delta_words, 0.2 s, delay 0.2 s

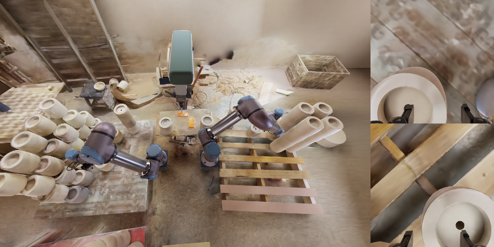R 824 1249 687, -1 100 0, -71 0 71, 61. L -809 1237 303, 0 100 0, -71 0 -71, 62. Camera 1403, 0 86 52, 100 0 0

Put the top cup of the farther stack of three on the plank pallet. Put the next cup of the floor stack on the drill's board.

R right 1 tipaway 0 open 1 L left 10 up 72 away 126 tipaway 0 close 1
